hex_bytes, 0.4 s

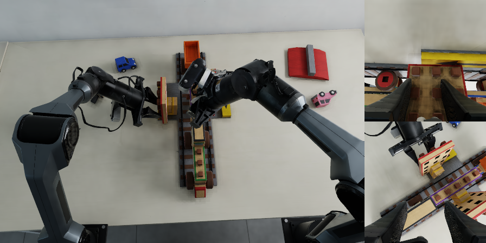R 35 616 346, -43 87 24, 49 0 87, 57. L -86 762 412, 69 72 0, -2 2 100, 45. Camera 827, 0 90 43, 100 0 0

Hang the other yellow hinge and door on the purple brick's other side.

8008008008008008006BC7A683686580080480CFFF
